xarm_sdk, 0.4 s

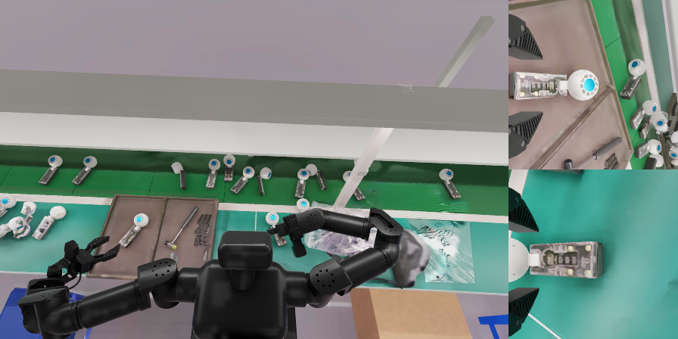R 341 -151 58, 37 15 -92, -37 93 0, 66. L 238 590 98, 72 -42 -56, -50 -86 0, 63. Camera -179 -20 1342, 55 -1 -83, 2 -100 2
right.set_servo_cartesian([341.0, -150.9, 58.0, 179.8, 23.2, -158.6])
right.set_gripper_position(518)
left.set_servo_cartesian([237.6, 590.0, 98.2, -179.8, -56.0, -30.3])
left.set_gripper_position(496)

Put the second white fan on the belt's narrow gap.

right.set_servo_cartesian([347.4, -147.5, 24.9, 179.8, 23.0, -158.7])
right.set_gripper_position(513)
left.set_servo_cartesian([237.5, 590.1, 98.1, -179.8, -56.0, -30.3])
left.set_gripper_position(508)
